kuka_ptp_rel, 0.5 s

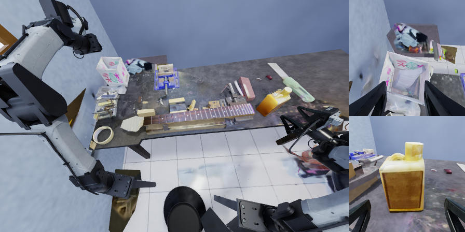R joints -40 128 46 73 -76 -9, 401 -439 81, 81 58 -4, 58 -81 0, 97. L joints 19 121 121 -39 0 0, 556 507 262, 73 26 -63, 33 -94 0, 50. Camera 46 -13 564, 49 16 -86, 18 -98 -8

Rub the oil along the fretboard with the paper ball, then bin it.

R: GRIP(98.0)
L: PTP_REL {A1 0.09, A2 0.15, A3 0.25, A4 -0.15, A5 0.07, A6 0.06}
L: GRIP(50.4)
